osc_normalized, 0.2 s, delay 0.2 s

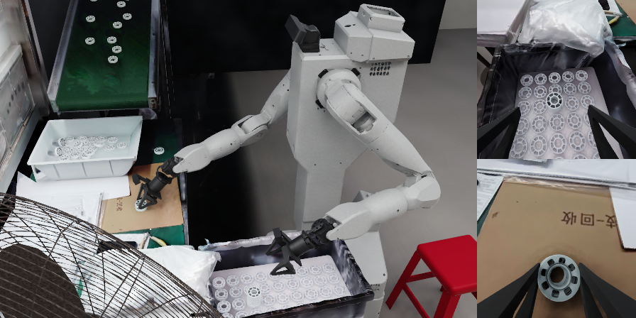R 768 55 29, 69 13 -71, 19 -98 0, 46. L 286 509 110, 80 2 -60, 2 -100 0, 85. Camera 492 1589 1279, -7 -82 -56, -100 9 0

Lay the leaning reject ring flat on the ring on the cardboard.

[0.001, 0.004, -0.002, 0.000, 0.000, 0.000, 0.21, 0.000, 0.000, 0.000, 0.000, 0.000, 0.000, -0.91]
